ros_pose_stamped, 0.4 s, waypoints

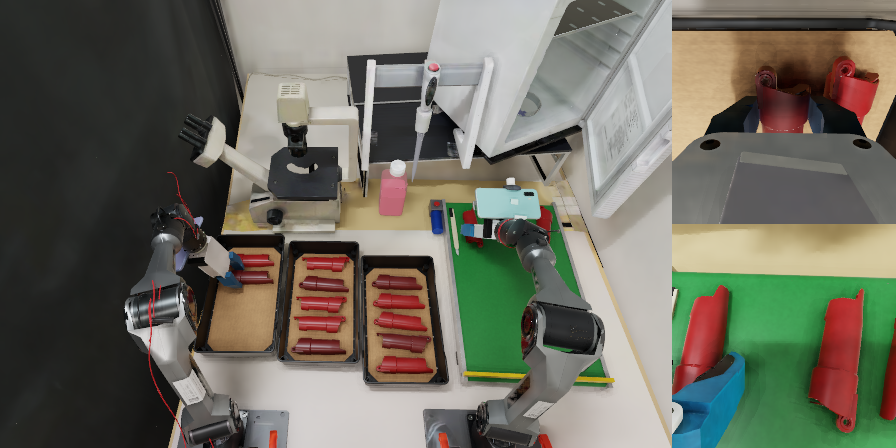R 485 -336 66, 63 -1 -78, -2 -100 -1, 45. L 371 311 29, 7 -20 -98, 100 2 7, 36. Camera -117 25 1007, 56 2 -83, 1 -100 -2
right_pose: {position: {x: 0.4849, y: -0.3362, z: 0.0658}, orientation: {x: -0.943, y: 0.012, z: -0.331, w: 0.000}}
right_gripper: {position: 0.0446}
left_pose: {position: {x: 0.3705, y: 0.3109, z: 0.0290}, orientation: {x: 0.699, y: 0.706, z: -0.046, w: 0.098}}
left_gripper: {position: 0.0360}

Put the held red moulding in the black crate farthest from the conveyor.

right_pose: {position: {x: 0.4813, y: -0.3336, z: 0.0605}, orientation: {x: -0.945, y: 0.007, z: -0.327, w: 0.001}}
right_gripper: {position: 0.0385}
left_pose: {position: {x: 0.3706, y: 0.3128, z: 0.0272}, orientation: {x: 0.703, y: 0.704, z: -0.043, w: 0.089}}
left_gripper: {position: 0.0510}
